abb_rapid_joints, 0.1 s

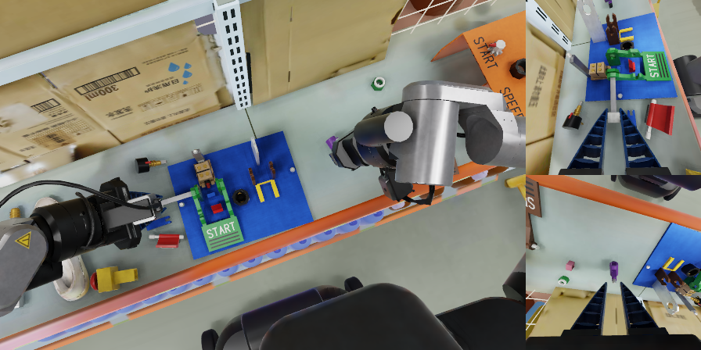R joints -56 -75 33 -131 -80 94 142, 350 -201 95, 25 6 -97, -26 97 0, 24. L joints -62 88 -68 -109 -52 -45 -11, 361 171 46, 11 -65 -76, -98 3 -17, 20. Camera 205 11 846, 18 -6 -98, -33 -94 0
T_ROB_R: MoveAbsJ [-56.5,-75.3,33.0,-131.0,-80.0,93.6,142.1], vmax, fine, tool0;
T_ROB_R: g_MoveTo 23.7;
T_ROB_L: MoveAbsJ [-62.4,87.9,-67.9,-109.0,-51.9,-44.7,-10.5], vmax, fine, tool0;
T_ROB_L: g_MoveTo 19.6;

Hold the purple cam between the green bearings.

T_ROB_R: MoveAbsJ [-56.5,-75.1,33.3,-131.2,-79.8,93.6,142.4], vmax, fine, tool0;
T_ROB_R: g_MoveTo 23.9;
T_ROB_L: g_MoveTo 0.0;
